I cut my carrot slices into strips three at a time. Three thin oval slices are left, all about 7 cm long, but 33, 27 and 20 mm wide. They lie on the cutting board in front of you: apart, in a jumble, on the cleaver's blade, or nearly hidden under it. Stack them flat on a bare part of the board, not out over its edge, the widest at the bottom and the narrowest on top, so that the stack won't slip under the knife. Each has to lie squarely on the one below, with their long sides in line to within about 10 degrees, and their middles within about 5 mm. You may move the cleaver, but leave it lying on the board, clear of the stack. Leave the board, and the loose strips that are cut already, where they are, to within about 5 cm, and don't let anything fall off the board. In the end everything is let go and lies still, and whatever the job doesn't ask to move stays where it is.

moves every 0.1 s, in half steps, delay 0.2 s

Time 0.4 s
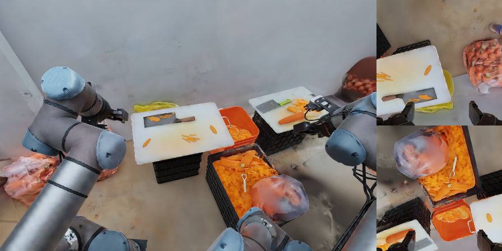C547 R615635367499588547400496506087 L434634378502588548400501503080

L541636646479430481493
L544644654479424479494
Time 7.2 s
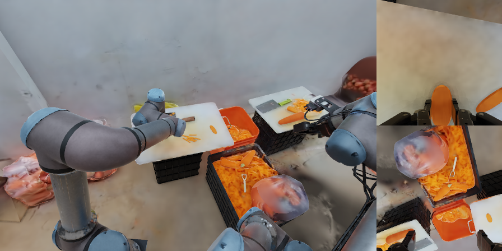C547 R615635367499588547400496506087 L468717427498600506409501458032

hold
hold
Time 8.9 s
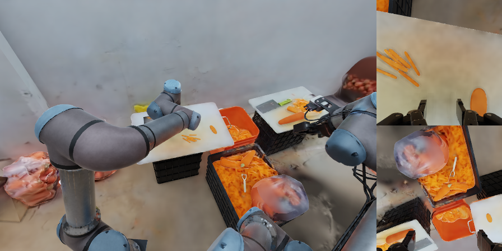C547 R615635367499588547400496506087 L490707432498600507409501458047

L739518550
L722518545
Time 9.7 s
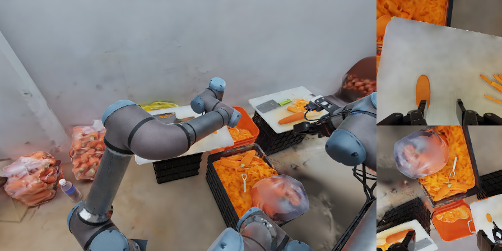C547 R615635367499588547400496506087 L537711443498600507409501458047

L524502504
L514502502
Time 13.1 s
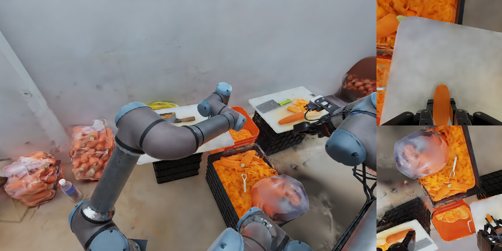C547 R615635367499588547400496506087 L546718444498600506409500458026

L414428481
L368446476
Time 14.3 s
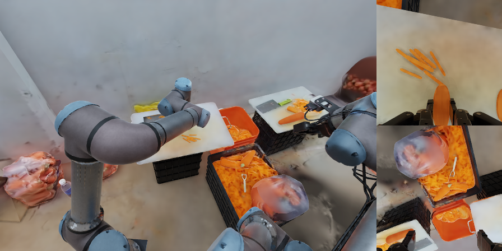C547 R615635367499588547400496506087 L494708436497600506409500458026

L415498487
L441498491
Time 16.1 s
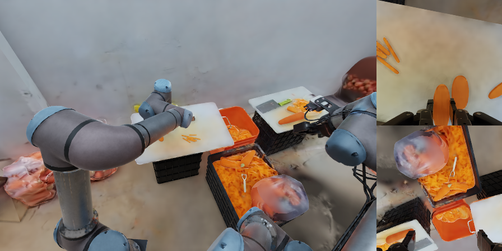C547 R615635367499588547400496506087 L475708432498600506409501458026

L457532465
L464536472
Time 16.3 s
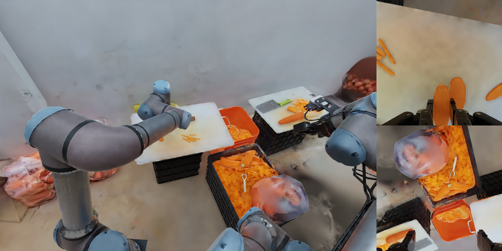C547 R615635367499588547400496506087 L473709431498600506409501458026

L471538479
L482534487
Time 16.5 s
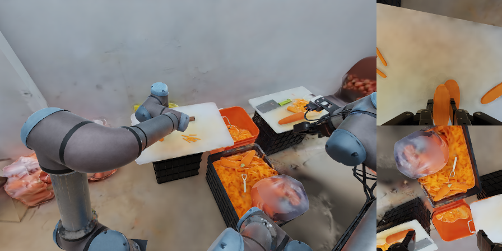C547 R615635367499588547400496506087 L471711429498600506409501458026

L487530492
L492524497
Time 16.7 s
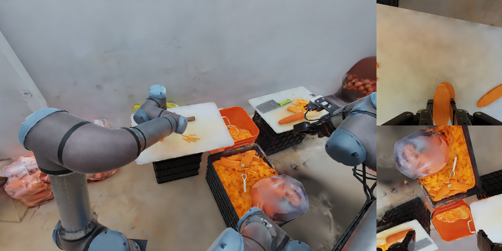C547 R615635367499588547400496506087 L469713428498600506409501458026

L494520497
L496514497
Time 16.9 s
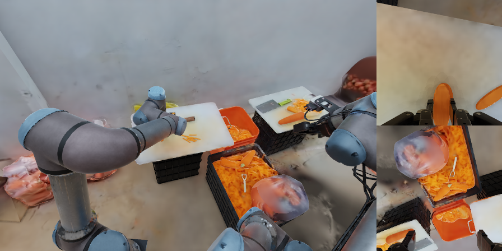C547 R615635367499588547400496506087 L468714427498600507409501458026

L496510497
L496508497
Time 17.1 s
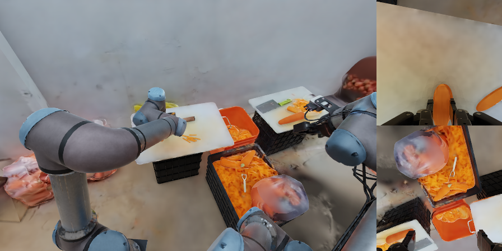C547 R615635367499588547400496506087 L468715427498600507409501458026

L496506499
L496504499
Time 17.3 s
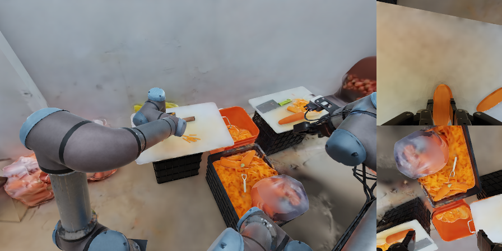C547 R615635367499588547400496506087 L468716427498600507409501458026

hold
hold
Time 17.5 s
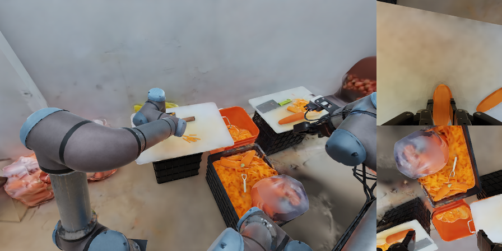C547 R615635367499588547400496506087 L468716427498600507409501458026

hold
hold
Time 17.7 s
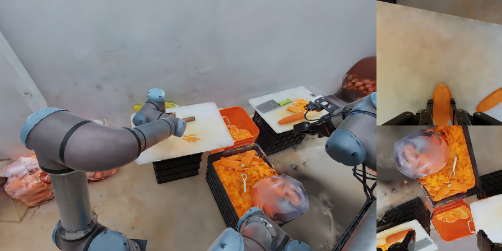C547 R615635367499588547400496506087 L468717427498600506409501458026

hold
L502500500500500500515
L502500498500500500515
L502488498500500500515
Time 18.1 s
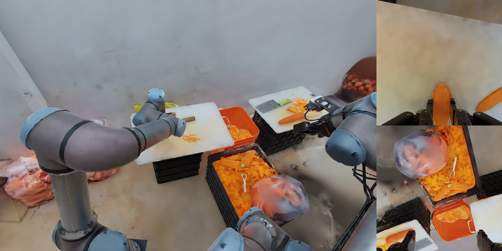C547 R615635367499588547400496506087 L468717427498600506409501458026

L502476498500500500515
L501456496500520502515
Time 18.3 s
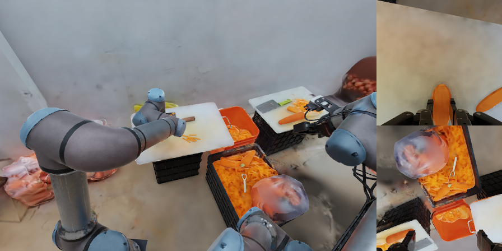C547 R615635367499588547400496506087 L468717427498600506409501458026

L499438494500540502500
L479436481499568504500
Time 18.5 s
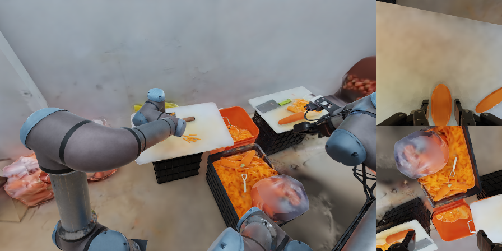C547 R615635367499588547400496506087 L468716427498600506409500458040

L460440470499588506500
L439462459497604508500
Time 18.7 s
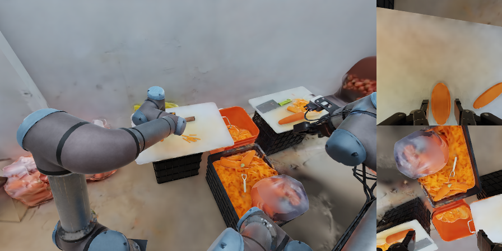C547 R615635367499588547400496506087 L468714427498600506408500461041

L423486450497612508500
L423504450497608508500
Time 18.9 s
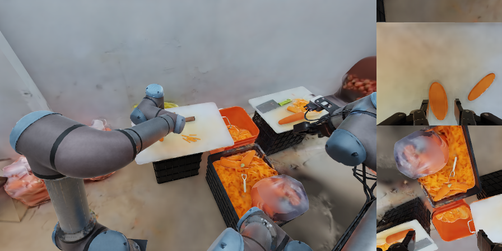C547 R615635367499588547400496506087 L466709425498600507402499481041

L424514452497602508500
L437514462499584506500
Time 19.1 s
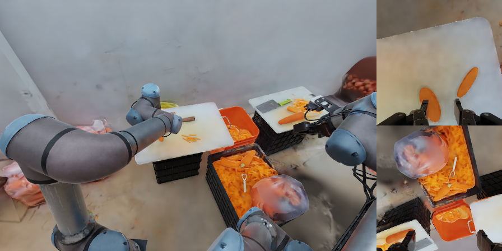C547 R615635367499588547400496506087 L463708423498600506400498498041

L448514468499570504500
L459510476500548502500
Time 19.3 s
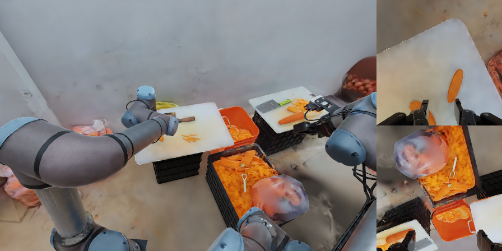C547 R615635367499588547400496506087 L457709419498600506403496525041

L470508483500532502500
L479504489500518500500
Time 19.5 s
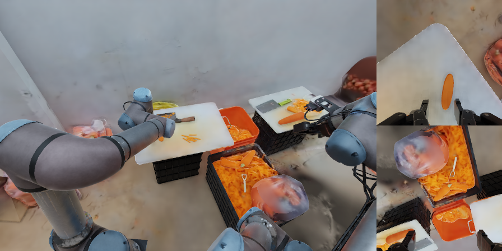C547 R615635367499588547400496506087 L454710417497600506408495540041

L489502494502508500500
L494500497
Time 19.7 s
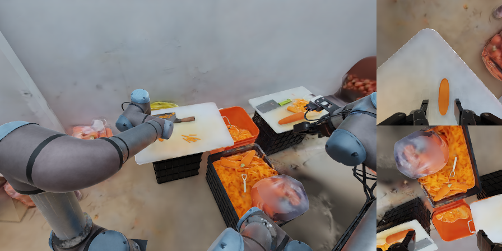C547 R615635367499588547400496506087 L452710416497600506412495547041

hold
hold
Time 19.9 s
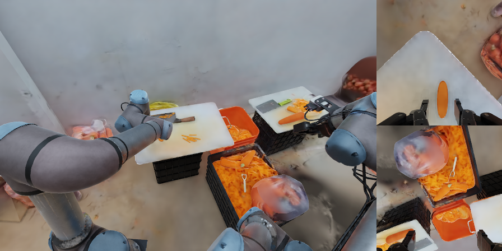C547 R615635367499588547400496506087 L451711415498600506413495549041

hold
hold
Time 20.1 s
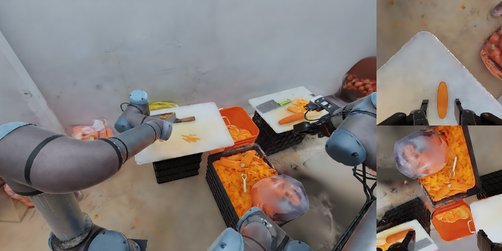C547 R615635367499588547400496506087 L451711415498600506413495549041

hold
hold
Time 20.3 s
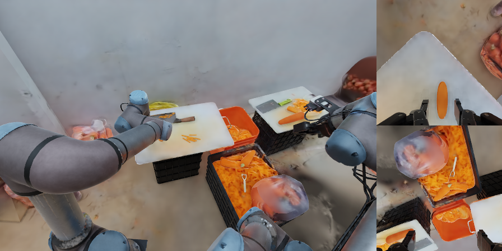C547 R615635367499588547400496506087 L451711415498600506413495549041

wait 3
L498512502498500500488
L498526502498502500488
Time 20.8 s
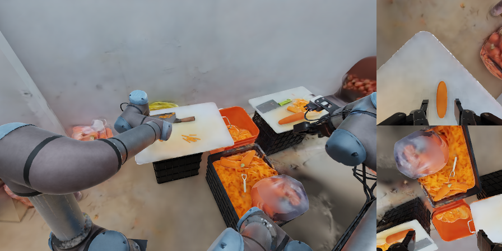C547 R615635367499588547400496506087 L450711415498600507413495549041

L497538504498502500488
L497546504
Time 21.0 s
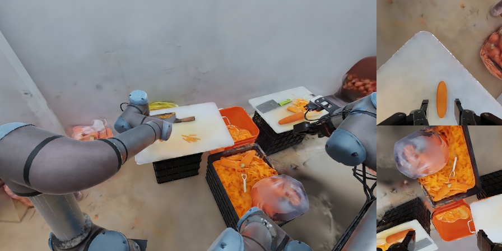C547 R615635367499588547400496506087 L450711415498600507413495549041

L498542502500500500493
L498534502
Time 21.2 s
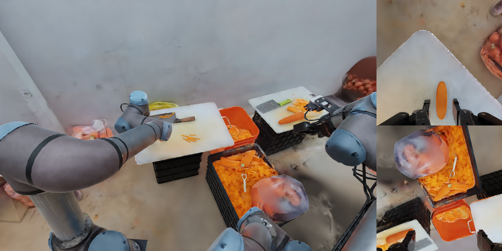C547 R615635367499588547400496506087 L450713416498600507413495550032

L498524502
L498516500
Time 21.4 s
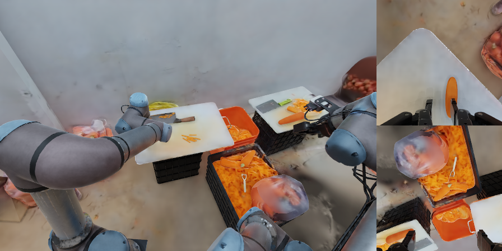C547 R615635367499588547400496506087 L450715416498600507413495550029

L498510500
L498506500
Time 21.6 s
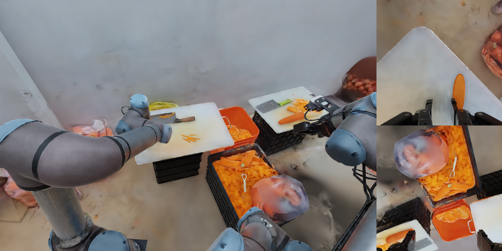C547 R615635367499588547400496506087 L450717416498600507413495550029

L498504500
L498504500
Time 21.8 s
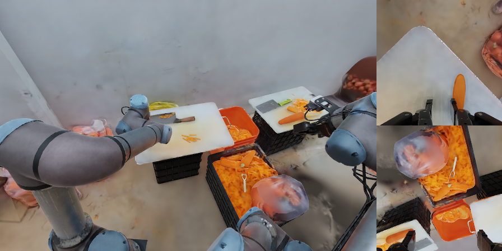C547 R615635367499588547400496506087 L450717416498600507413495550029

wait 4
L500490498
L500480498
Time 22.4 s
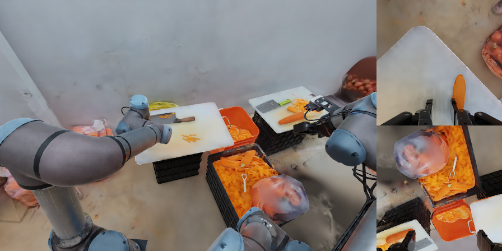C547 R615635367499588547400496506087 L450717416498600507413495549029

L488470496500504500500
L476462496500508502500
L462468498500512502500
L450480499500514502500
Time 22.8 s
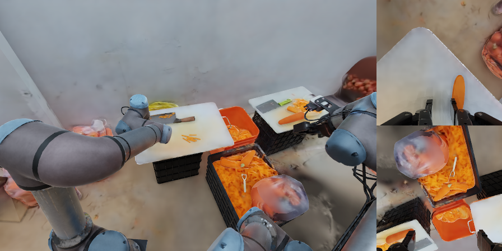C547 R615635367499588547400496506087 L450716416498600507413495550029

L456500499500512500500
L464518501500508500500
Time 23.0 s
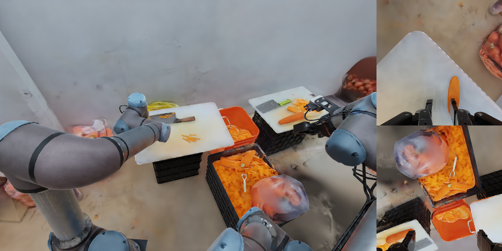C547 R615635367499588547400496506087 L448714416497600507414494551029

L478524501
L488526502
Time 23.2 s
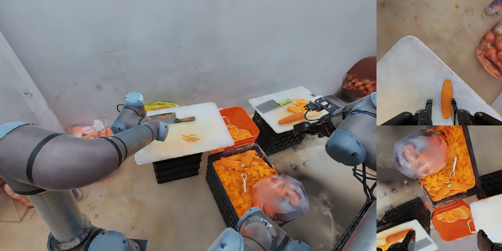C547 R615635367499588547400496506087 L444714416497600507416494554029

L494518501
L498512502
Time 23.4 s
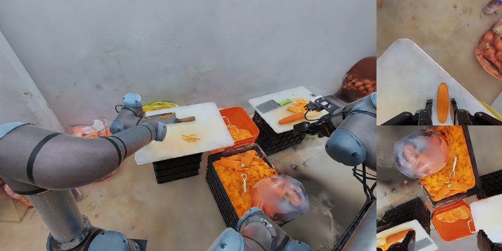C547 R615635367499588547400496506087 L443716416497600507416494555029

L500506500
hold
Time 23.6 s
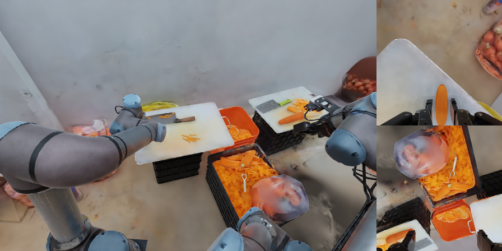C547 R615635367499588547400496506087 L442717416497600507417494555029

hold
hold
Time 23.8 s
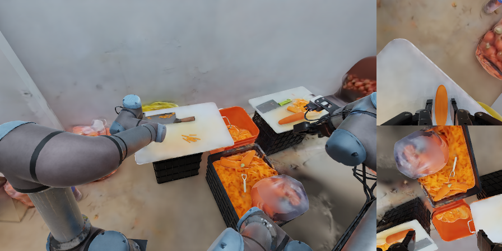C547 R615635367499588547400496506087 L442717416497600507417494555029

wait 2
L502498500500502500472
L500498500500502500472
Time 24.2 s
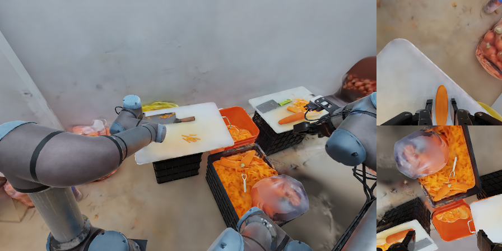C547 R615635367499588547400496506087 L442718416497600507417494555029

L500498500500502500472
hold
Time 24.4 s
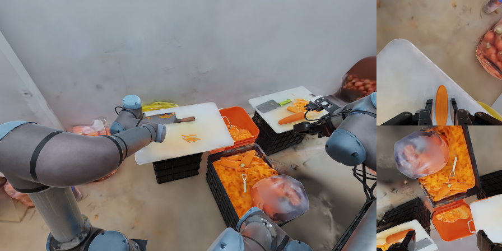C547 R615635367499588547400496506087 L442718416498600507417494555029

L500498500500500500480
L500498500500500500482
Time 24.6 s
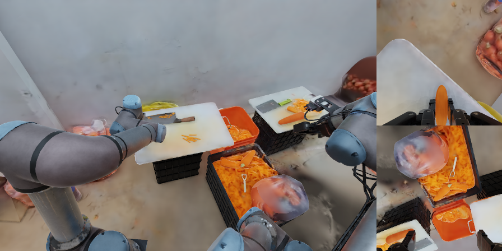C547 R615635367499588547400496506087 L442718416498600507417494556019

L500486500500498500482
L500474498500498500482
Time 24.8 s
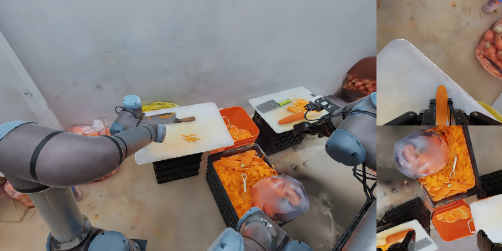C547 R615635367499588547400496506087 L442717416498600507417494556019

L504460499500478498490
L508450501500456498490
L523446509501428496490
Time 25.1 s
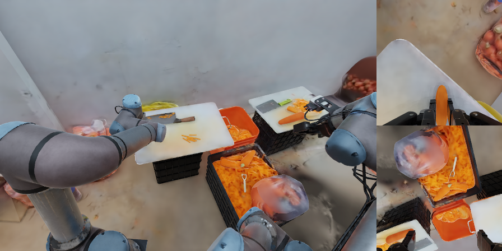C547 R615635367499588547400496506087 L442716416498600507417494555019

L537446520501404494490
L552458530503388492490
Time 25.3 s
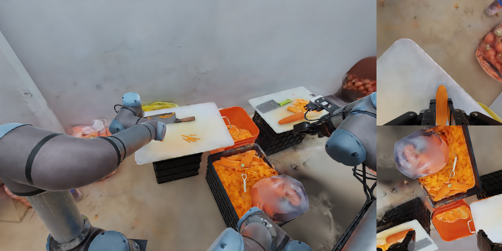C547 R615635367499588547400496506087 L442714416498600507415494552019

L563470540503380492490
L565484542503384492490
